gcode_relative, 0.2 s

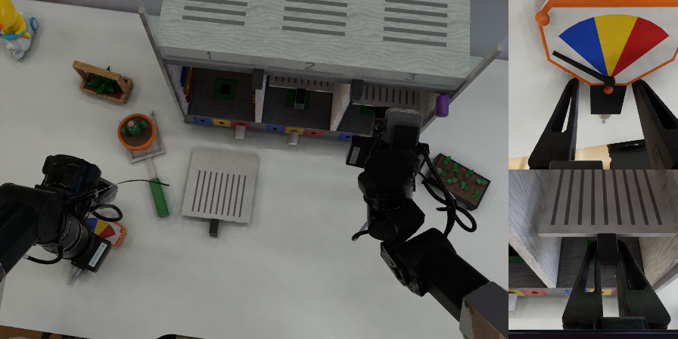R 445 -107 145, 93 4 -37, 4 -100 0, 14. L 181 329 20, -10 3 -99, -30 -95 0, 45. Camera 147 42 855, 25 4 -97, 16 -99 0

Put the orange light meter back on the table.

T1 G91 G1 X3.3 Y0.2 Z1.5 A0.0 B0.0 C0.0 S0.0
T2 G91 G1 X2.5 Y-0.7 Z7.8 A0.0 B-0.5 C0.0 S45.9
